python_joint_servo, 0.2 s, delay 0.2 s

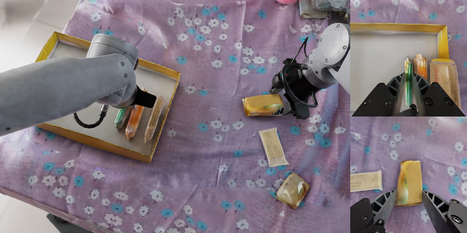R joints -6 -55 -48 -45 52 -16 56, 482 -285 14, -2 34 -94, 100 6 0, 45. L joints 13 -63 12 -83 -133 40 53, 473 59 53, 24 -3 -97, -33 -94 -5, 14. Camera 101 -4 859, 39 -5 -92, -3 -100 4
right.servo_j([-0.096, -0.959, -0.840, -0.777, 0.907, -0.276, 0.979])
right.gripper.move(0.045)
left.servo_j([0.224, -1.096, 0.212, -1.457, -2.316, 0.697, 0.926])
left.gripper.move(0.014)

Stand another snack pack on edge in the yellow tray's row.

right.servo_j([-0.101, -0.965, -0.836, -0.768, 0.912, -0.279, 0.984])
right.gripper.move(0.035)
left.servo_j([0.223, -1.098, 0.218, -1.458, -2.318, 0.694, 0.933])
left.gripper.move(0.026)
